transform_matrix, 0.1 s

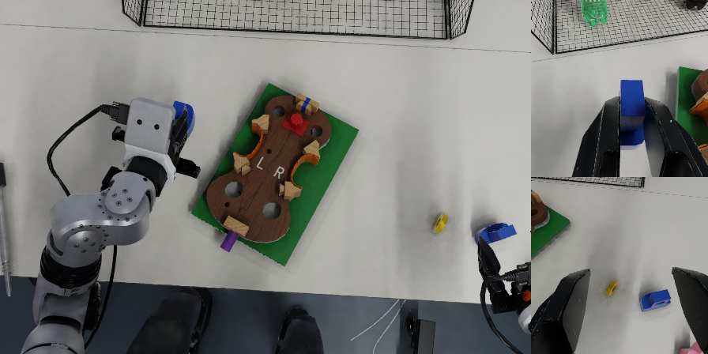R 279 -295 169, 81 30 -51, 35 -94 0, 60. L 358 132 128, 86 -5 -50, -6 -100 -1, 14. Camera 144 -33 823, 22 5 -97, 21 -98 0
right matrix: 0.479 0.348 0.806 0.279 0.176 -0.938 0.300 -0.295 0.860 -0.002 -0.511 0.169; gripper: 0.060
left matrix: 0.500 -0.061 0.864 0.358 -0.039 -0.998 -0.049 0.132 0.865 -0.009 -0.501 0.128; gripper: 0.014

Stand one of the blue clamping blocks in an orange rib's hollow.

right matrix: 0.479 0.349 0.805 0.279 0.177 -0.937 0.301 -0.295 0.860 -0.002 -0.511 0.169
left matrix: 0.509 -0.183 0.841 0.358 -0.084 -0.983 -0.163 0.088 0.857 0.012 -0.516 0.130; gripper: 0.000
